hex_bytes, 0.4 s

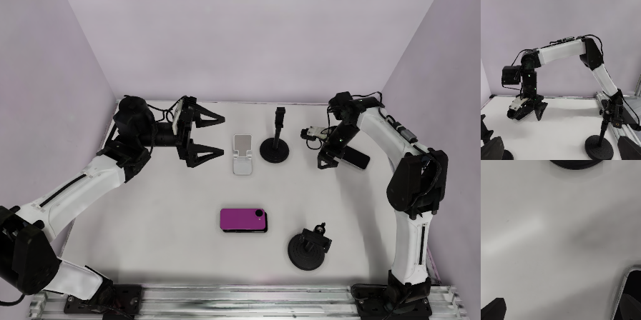R 298 785 536, -18 98 4, 43 4 90, 94. L -43 512 405, 100 0 1, 1 -2 -100, 94. Camera 888, 1 84 55, 100 -1 0

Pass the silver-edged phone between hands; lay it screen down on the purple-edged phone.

6A59CC79D7A881E898005800800800800800800000
